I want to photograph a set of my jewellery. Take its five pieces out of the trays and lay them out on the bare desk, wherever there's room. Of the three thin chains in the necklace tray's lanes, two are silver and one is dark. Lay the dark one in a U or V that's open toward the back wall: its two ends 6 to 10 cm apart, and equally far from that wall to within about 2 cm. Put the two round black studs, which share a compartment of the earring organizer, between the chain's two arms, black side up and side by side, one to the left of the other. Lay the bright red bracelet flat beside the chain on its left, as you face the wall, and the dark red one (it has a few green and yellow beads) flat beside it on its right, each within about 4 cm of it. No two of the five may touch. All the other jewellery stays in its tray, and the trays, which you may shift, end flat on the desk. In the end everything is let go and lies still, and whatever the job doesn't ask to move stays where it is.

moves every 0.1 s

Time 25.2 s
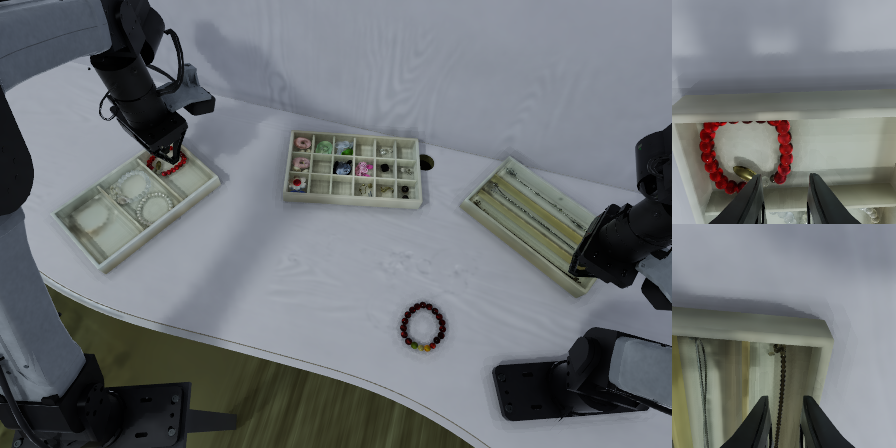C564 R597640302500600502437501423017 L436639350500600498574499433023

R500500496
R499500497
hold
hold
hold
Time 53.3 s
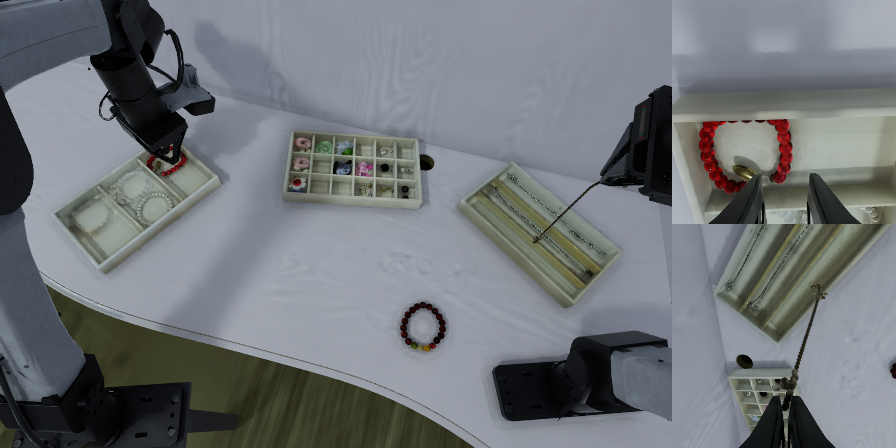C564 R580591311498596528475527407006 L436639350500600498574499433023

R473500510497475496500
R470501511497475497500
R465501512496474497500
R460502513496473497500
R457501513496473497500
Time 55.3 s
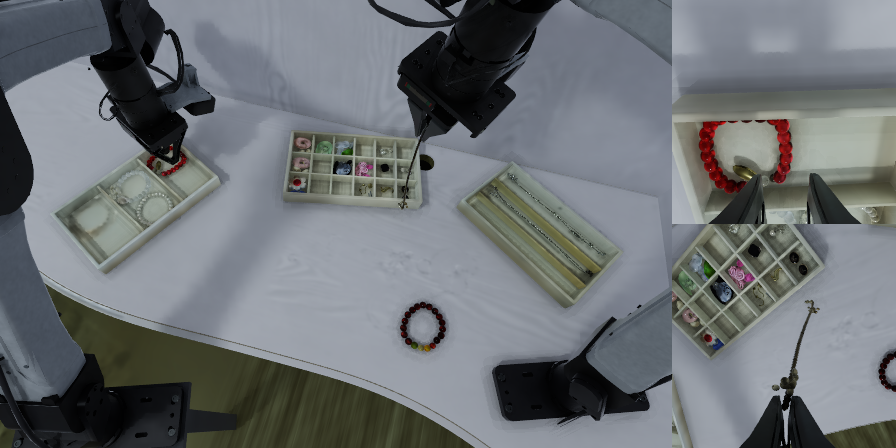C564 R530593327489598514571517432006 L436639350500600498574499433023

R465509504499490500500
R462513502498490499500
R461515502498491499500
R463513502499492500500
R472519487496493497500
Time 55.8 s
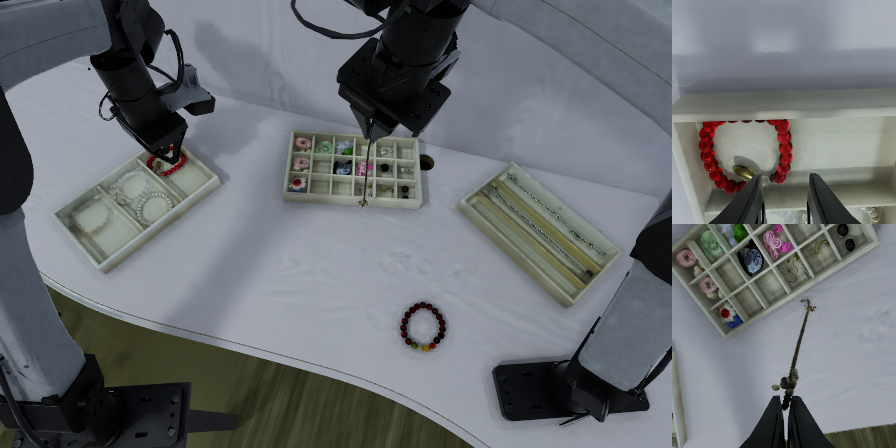C564 R514598328489599511580516442006 L436639350500600498574499433023

R482523474494493495500
R489520475494495495500
R491525471493496493500
R492527469493496492500
R493526473493497493500
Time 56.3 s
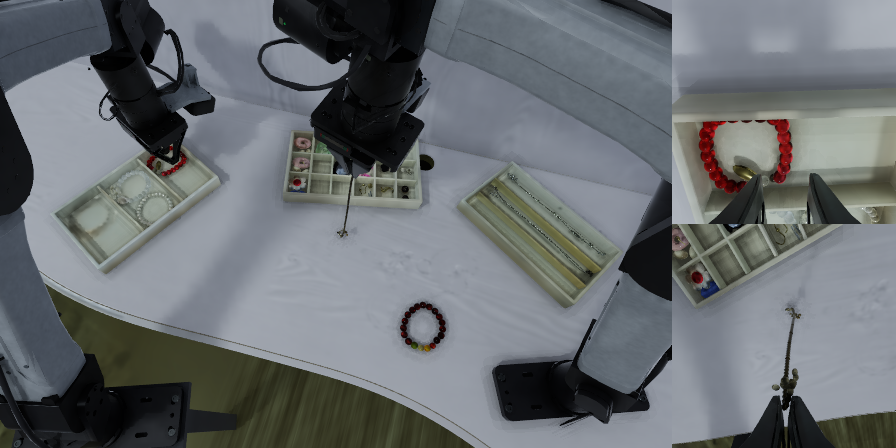C564 R509604318494600505586508449006 L436639350500600498574499433023

R492528471494497493500
R492530470495497494500
R493527474496498495500
R491521469497497497500
R490514466499497499500
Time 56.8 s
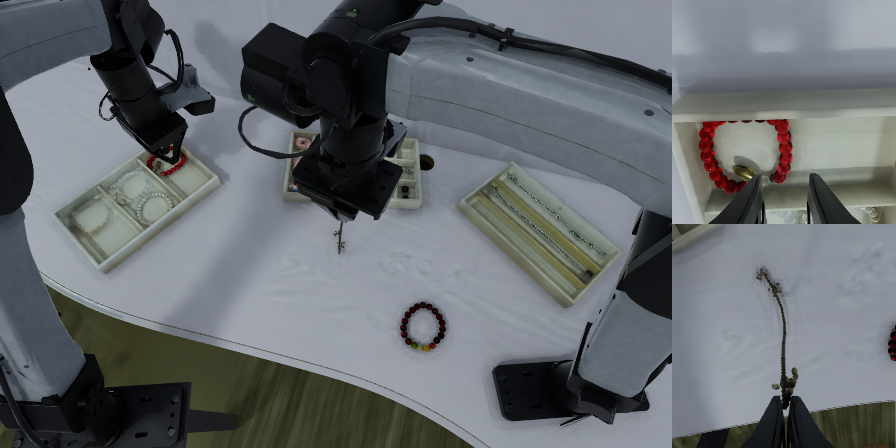C564 R506612307501600500589500454006 L436639350500600498574499433023

R493511470
R493506466500497501500
R493501465501498502500
R496500470
R494501465500498502500
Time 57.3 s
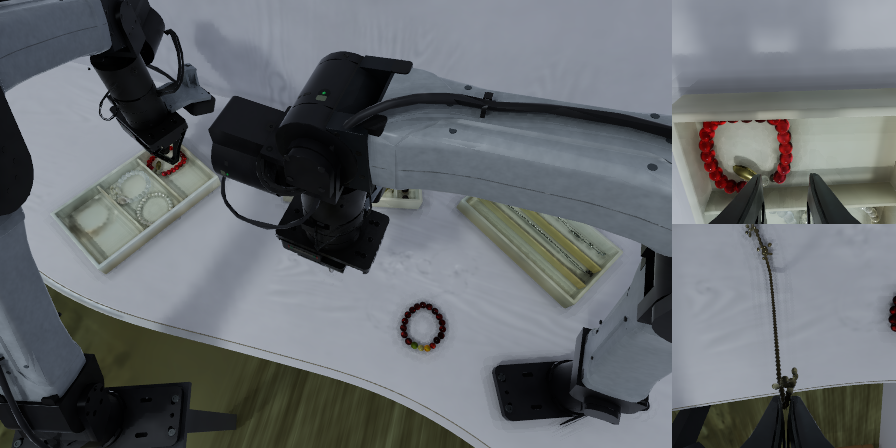C564 R503615293501600500592499460005 L436639350500600498574499433023

R494504464500498501500
R496503470
R495503465500497501500
R495503464500498501500
R498503469
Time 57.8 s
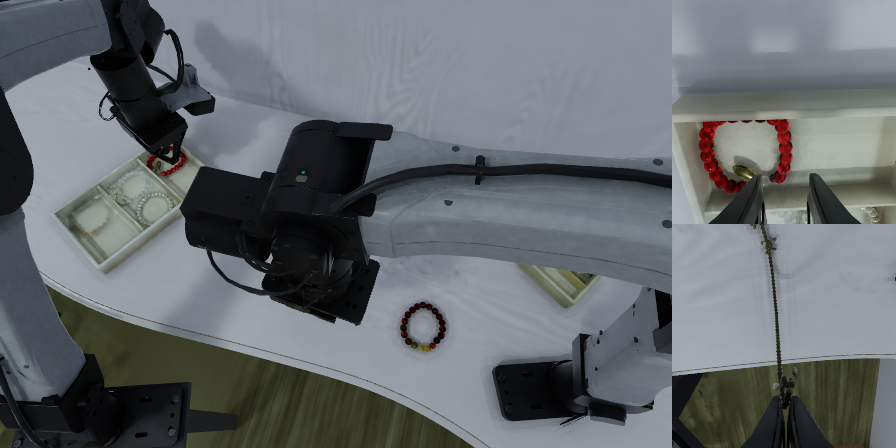C564 R500617280501600500594499466005 L436639350500600498574499433023

R509508477500498501500
R522514487500497501500
R530519493500496502500
R528520497500495504500
R524522500501493506500
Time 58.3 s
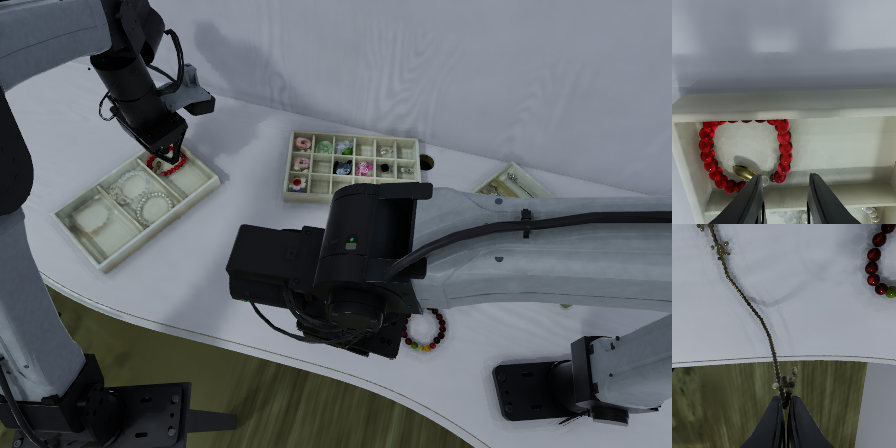C564 R510624274502600500596498471005 L436639350500600498574499433023

R523523502501492507500
R521524507501492508500
R518524512502492509500
R514525516502492509500
R510526519501491509500
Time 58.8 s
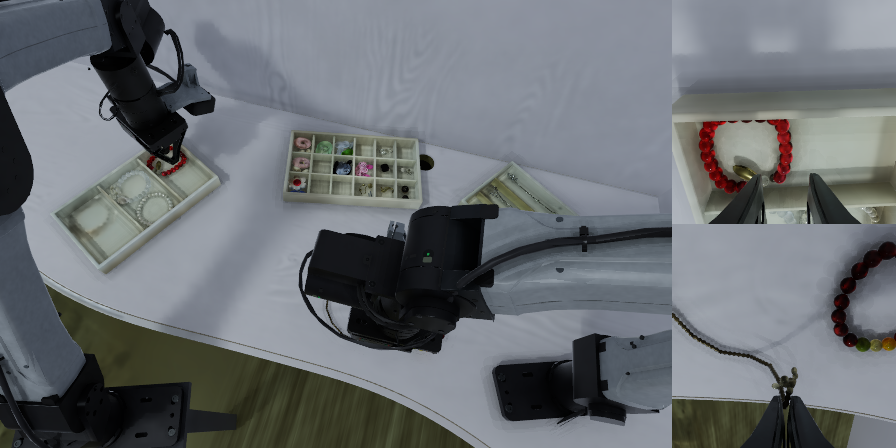C564 R521634278496600501597504478005 L436639350500600498574499433023

R503518514501492508500
R498516514501492508500
R495514513501492508500
R497516514500493507500
R497512511500494505500
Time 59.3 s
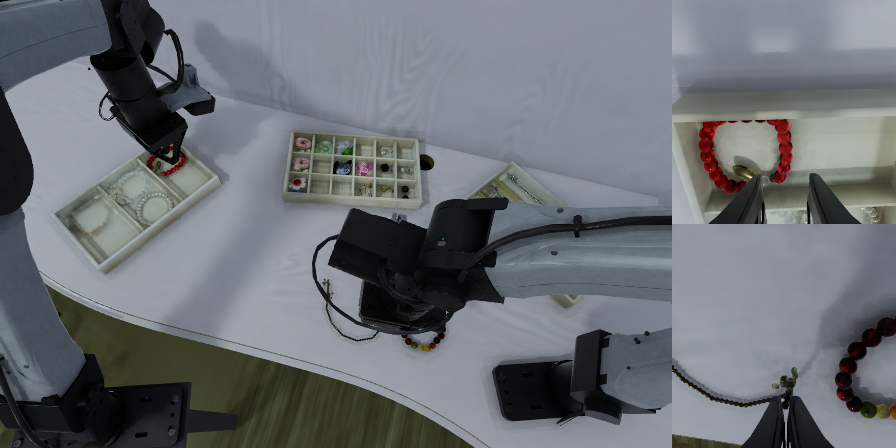C564 R522640283490599502598511484005 L436639350500600498574499433023

R497512507500494504500
R498513504500495503500
R501515504499496502500
R502516503499497501500
R501515503499497502500
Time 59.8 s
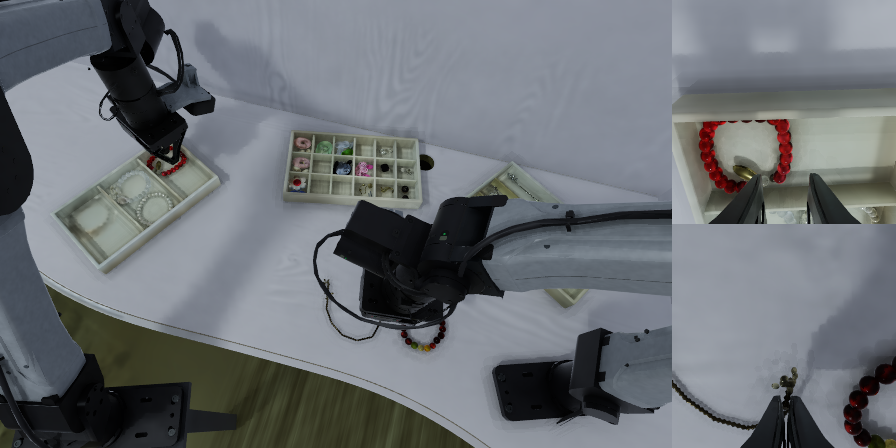C564 R522643287485599503598515488005 L436639350500600498574499433023

R501514503499496502500
R502514503498497502500
R501512502498497501500
R501510500
R501508498
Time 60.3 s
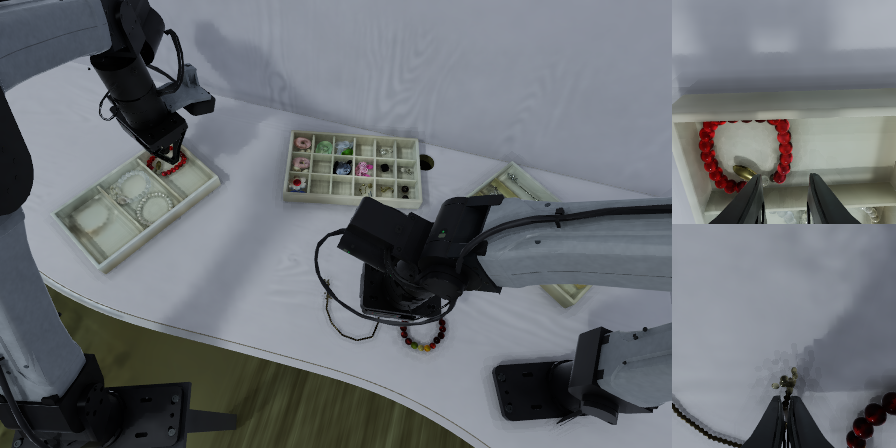C564 R522645288483599502598517491005 L436639350500600498574499433023

R502507497
R503506497
R503506498
R502503499
hold
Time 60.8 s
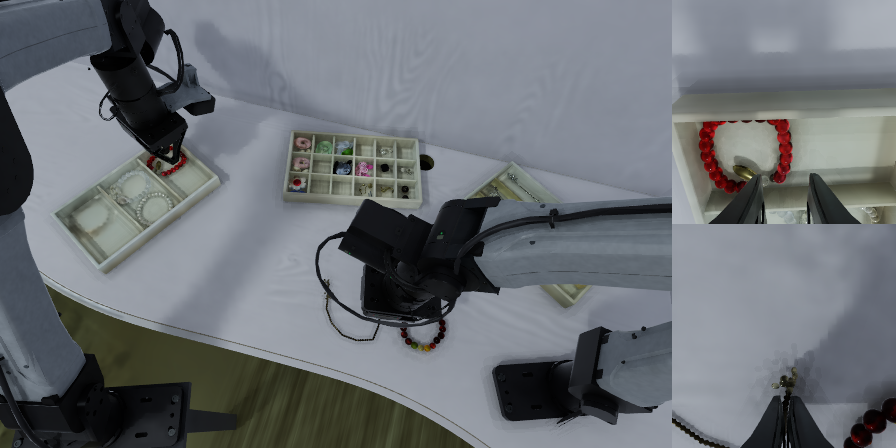C564 R522647288483599501598517492005 L436639350500600498574499433023

hold
hold
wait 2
R500500500500500500514
R500500500500500500508
hold
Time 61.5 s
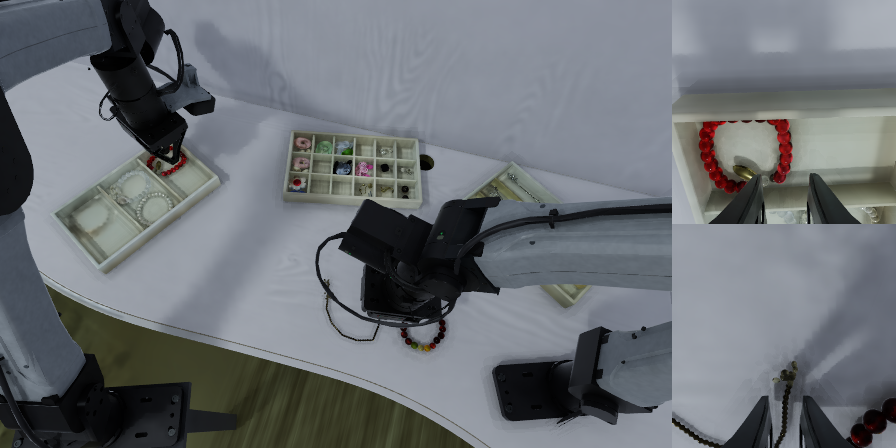C564 R522647288483599501598517492015 L436639350500600498574499433023

hold
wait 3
R500484500
R500467500
R502450510502500499500
R502438520503500500500
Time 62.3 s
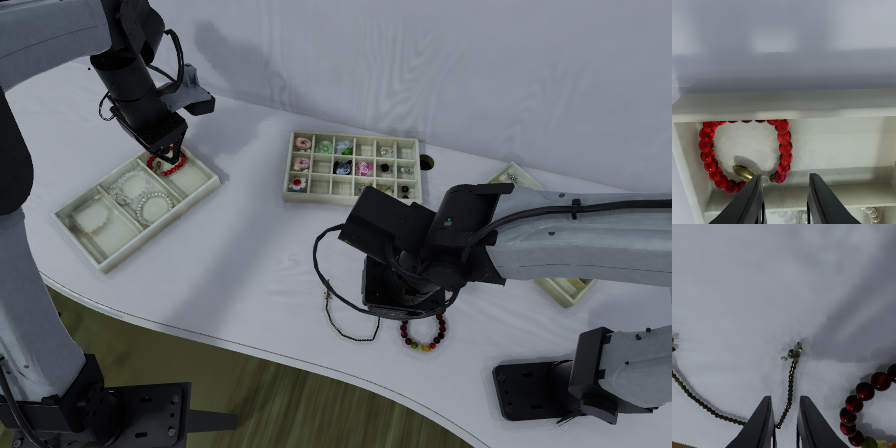C564 R522641288484599500598516492014 L436639350500600498574499433023

R509454531504499497511
R517476535504498493511
R522493537503497490507
R516499527503497492500
R512497530504496493500
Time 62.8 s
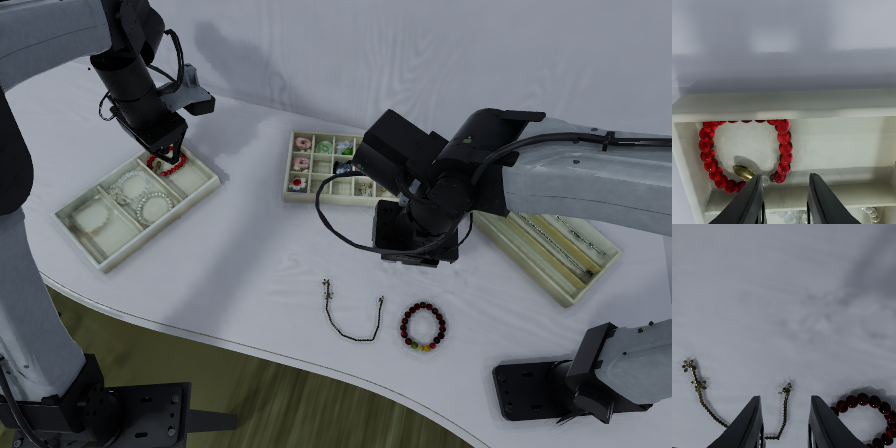C564 R526631303488599504599513490024 L436639350500600498574499433023

R510494535505496495500
R509493544506496495500
R508495535506497495500
R508495534506496495500
R508495537506496494500
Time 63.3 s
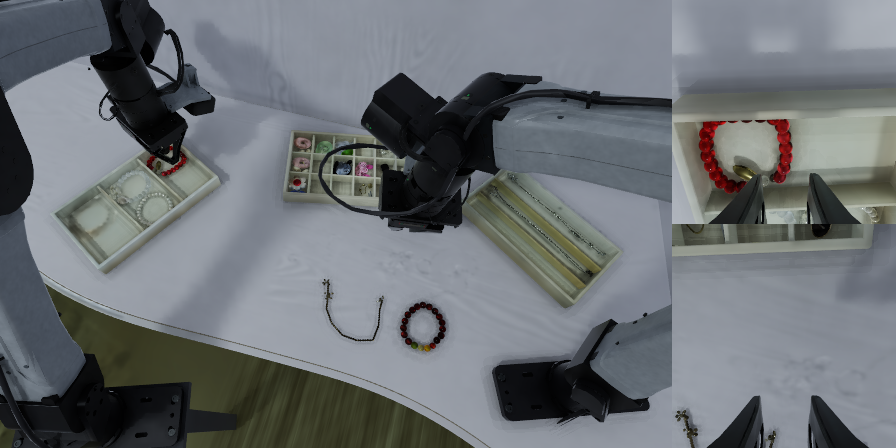C564 R529631315492599508599509492024 L436639350500600498574499433023

R509495545506497494500
R509495536505498495500
R509498534506497495500
R508499533506496495500
R507501537506497494500
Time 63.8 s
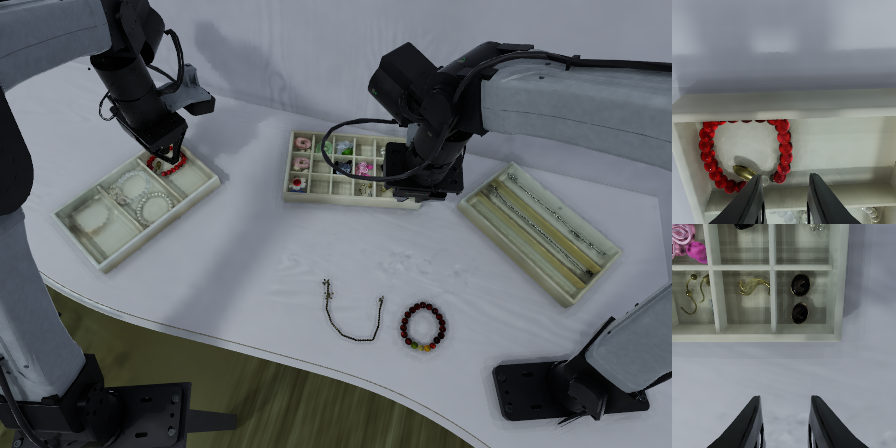C564 R533632329498599512600503494024 L436639350500600498574499433023

R507500535506498495500
R504504525505498496500
R501506516504498498500
R499508512504499499500
R499509510503499499500
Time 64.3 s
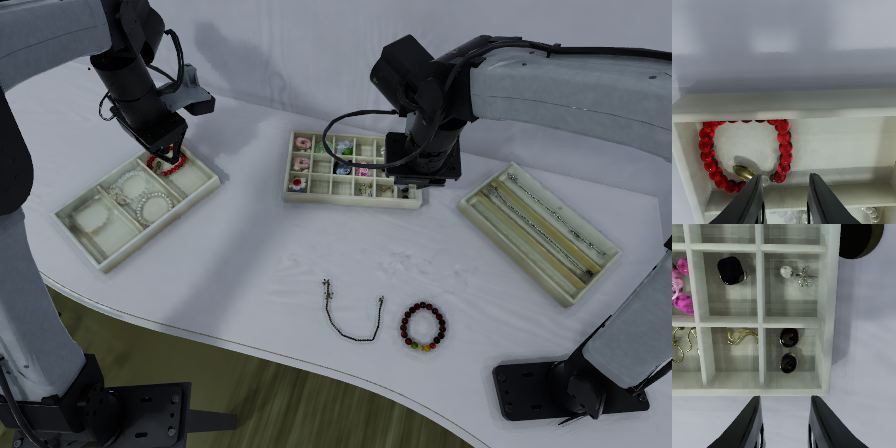C564 R534635335500599514600501496024 L436639350500600498574499433023

R500510508
R501511506
R501511505
R502510505
R502508505
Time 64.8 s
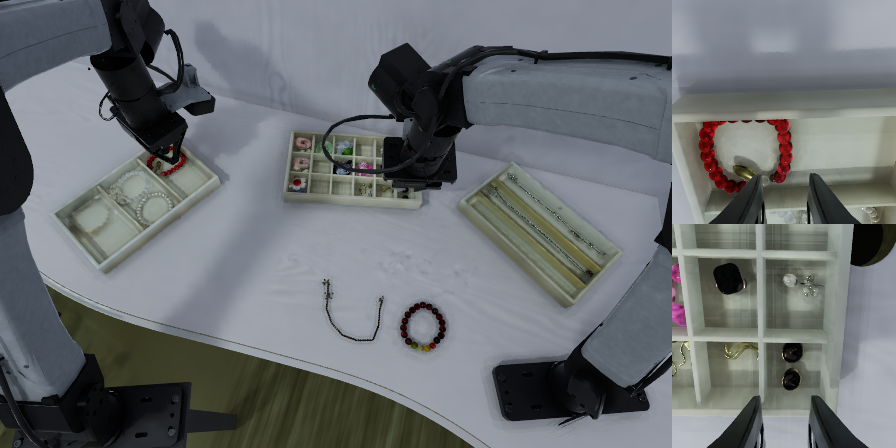C564 R534639336500599515600501496024 L436639350500600498574499433023

R502505505
R501503504
R501501504
R501502503
R502502503
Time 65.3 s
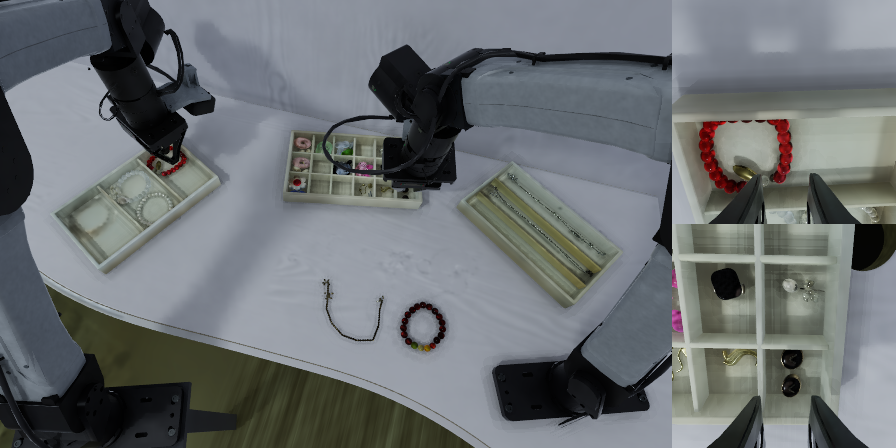C564 R534639337500599515600500496024 L436639350500600498574499433023

R501501502
hold
hold
hold
hold
